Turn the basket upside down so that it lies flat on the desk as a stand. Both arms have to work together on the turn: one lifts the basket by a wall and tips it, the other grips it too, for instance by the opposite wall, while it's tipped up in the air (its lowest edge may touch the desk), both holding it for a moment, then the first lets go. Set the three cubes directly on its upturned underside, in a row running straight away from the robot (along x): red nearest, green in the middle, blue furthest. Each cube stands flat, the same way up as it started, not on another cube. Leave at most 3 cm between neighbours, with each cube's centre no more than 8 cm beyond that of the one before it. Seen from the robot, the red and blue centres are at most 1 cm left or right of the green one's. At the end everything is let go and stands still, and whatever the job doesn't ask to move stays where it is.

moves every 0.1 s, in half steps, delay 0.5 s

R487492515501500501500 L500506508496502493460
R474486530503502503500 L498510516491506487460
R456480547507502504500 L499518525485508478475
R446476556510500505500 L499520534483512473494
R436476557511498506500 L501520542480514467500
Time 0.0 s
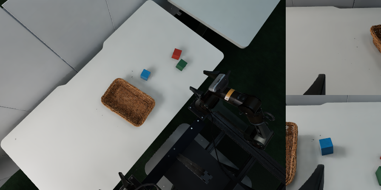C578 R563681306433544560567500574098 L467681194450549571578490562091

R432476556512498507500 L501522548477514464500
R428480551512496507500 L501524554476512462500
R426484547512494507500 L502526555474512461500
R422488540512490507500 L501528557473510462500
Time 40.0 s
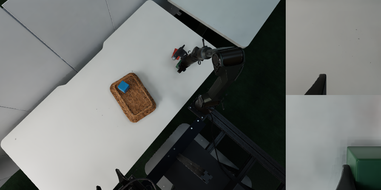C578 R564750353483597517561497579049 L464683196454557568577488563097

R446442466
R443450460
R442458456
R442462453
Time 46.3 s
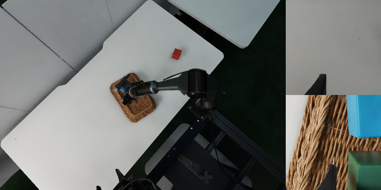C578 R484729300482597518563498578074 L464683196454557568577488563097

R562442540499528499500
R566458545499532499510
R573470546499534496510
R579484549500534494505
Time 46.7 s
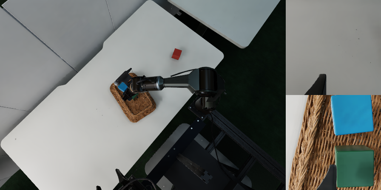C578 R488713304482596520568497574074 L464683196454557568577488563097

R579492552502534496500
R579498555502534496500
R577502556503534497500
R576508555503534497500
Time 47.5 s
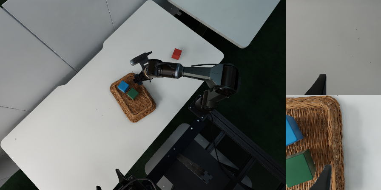C578 R508704320489596526588497547083 L464683196454557568577488563097

R565518554503532503500
R565520554501532501500
R565522554503530500500
R563524553503530500500
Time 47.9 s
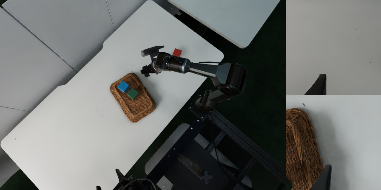C578 R519706329495596529595496530083 L464683196454557568577488563097

R563526553504530502500
R562528552504530502500
R561532550503530500500
R561538550501530501500
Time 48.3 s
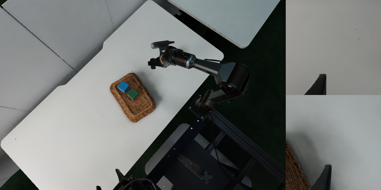C578 R529710339500595530599496513083 L464683196454557568577488563097

R559544549500528500500
R558548547500528500500
R555552544501526499500
R537538528501518499500
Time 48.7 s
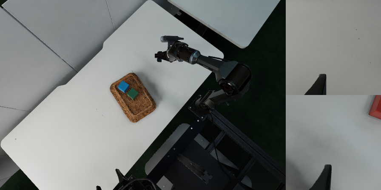C578 R539713348504594533600497496083 L464683196454557568577488563097

R532538522499514499500
R528540521499512499500
R529542519499512499500
R521532511499510499500
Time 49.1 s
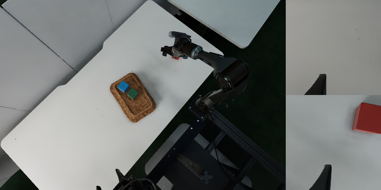C578 R549721357509594533598498479083 L464683196454557568577488563097

R515530505499506499500
R511530503499506499500
R510530502
R510528499
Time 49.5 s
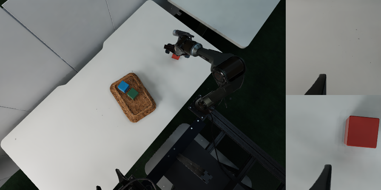C578 R552726361511594533596498473083 L464683196454557568577488563097

R510524499
R510524499
R509524497497504500500
R509522497
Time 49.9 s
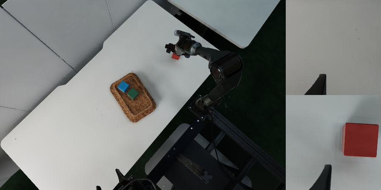C578 R554729363512594533596498470083 L464683196454557568577488563097

R509516495
R507512493
R506508492
R506508492
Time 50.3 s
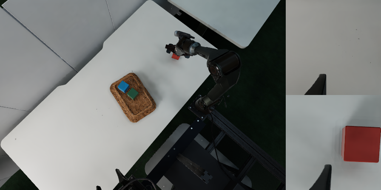C578 R554732364512594533595498470083 L464683196454557568577488563097

R506508492
R506508492
R504506493
R503504497
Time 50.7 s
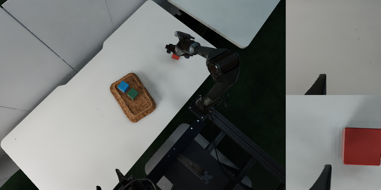C578 R555733364512594532595498469083 L464683196454557568577488563097

hold
hold
hold
hold
R501514507
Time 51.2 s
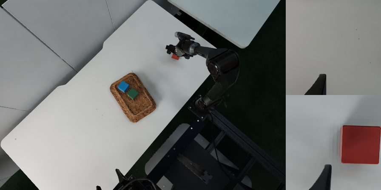C578 R555734363513594531595498469083 L464683196454557568577488563097

R502528517500502500500
R503544527501504501500
R502554534
R499554537
R496548537
R495532532
R495522527
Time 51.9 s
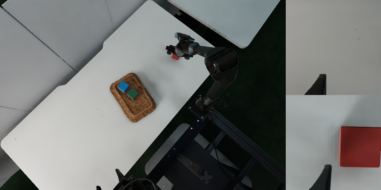C578 R556739364514594530595496468083 L464683196454557568577488563097

R495508521504500502460
R494500517504502502460
R492494515504500502460
R493494512504500502460
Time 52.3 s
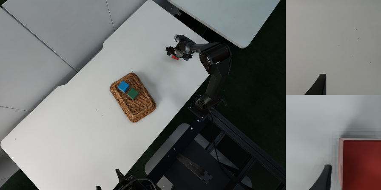C578 R558749367514595529594496467083 L464683196454557568577488563097

R493492512504500502460
R491492511504500502460
R493494510501500501460
R490476501501496501490
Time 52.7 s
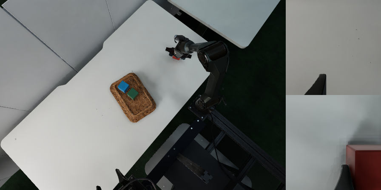C578 R558751368514594530594496466048 L464683196454557568577488563097

R488460490
R478448468500488500490
R469442452500482500490
R464452435499478499490
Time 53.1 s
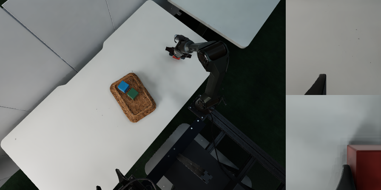C578 R557750370514594531594497466048 L464683196454557568577488563097

R464462424496476498490
R464468421494474497490
R463472420494474497490
R462474421497474497490
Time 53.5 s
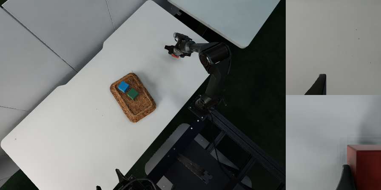C578 R553743369511593534596500472048 L464683196454557568577488563097

R462476421497474497490
R463480420497474497490
R463482420497472497490
R463484420497472497490
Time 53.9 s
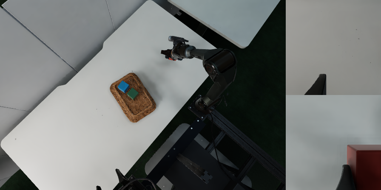C578 R546737358505594535599499486048 L464683196454557568577488563097

R464484421497474497490
R466486420497474497490
R466486420497474497490
R466488420497474497490
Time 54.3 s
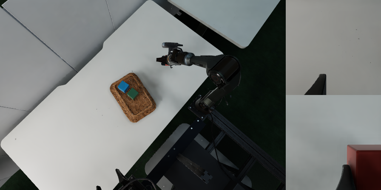C578 R538733347500593536600499503048 L464683196454557568577488563097

R467488421497476497490
R467490421497476497490
R467490421497476497490
R466490422497476497490
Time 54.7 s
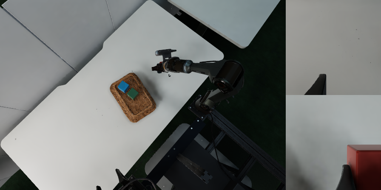C578 R530730336494593536598499521048 L464683196454557568577488563097

R463488425496476498490
R460486428497474500490
R457486428497474500490
R457488428499472499490
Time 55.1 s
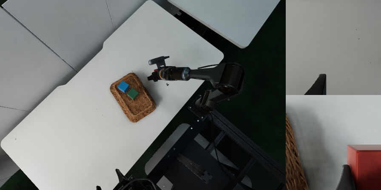C578 R523728324489593534593498537048 L464683196454557568577488563097

R459492426500472497490
R459496426499472496490
R460498428499472496490
R475500452499482496490
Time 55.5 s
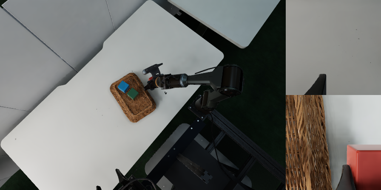C578 R515726313483593531586499550048 L464683196454557568577488563097

R479502457499484496490
R482504460499484496490
R479504457500484497490
R486504467500488497490
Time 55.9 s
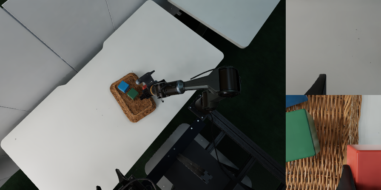C578 R506725301477593527576499565048 L464683196454557568577488563097

R490508474500490497490
R491510478500492497490
R491512481500492497490
R492510483500492497490
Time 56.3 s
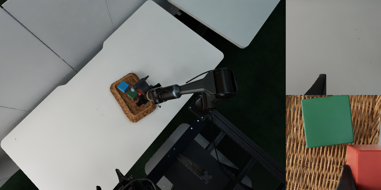C578 R502725296476594526571499571048 L464683196454557568577488563097

R491508484500492500490
R488508484500492500490
R486508483500492500490
R489506485500492500490
